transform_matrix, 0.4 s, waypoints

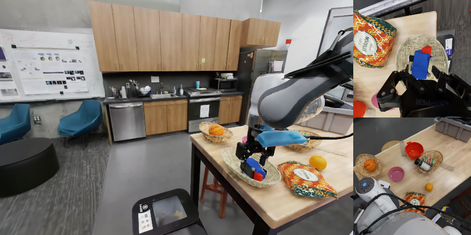R 344 29 53, -1 0 -100, 32 95 0, 77. Camera 63 500 414, 85 -42 -33, -45 -89 -1
matrix: -0.949 0.316 -0.005 0.344 0.316 0.949 0.001 0.029 0.005 0.000 -1.000 0.053; gripper: 0.077

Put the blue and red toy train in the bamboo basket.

matrix: -0.949 0.314 -0.003 0.340 0.314 0.949 0.000 0.028 0.003 -0.001 -1.000 0.036; gripper: 0.078
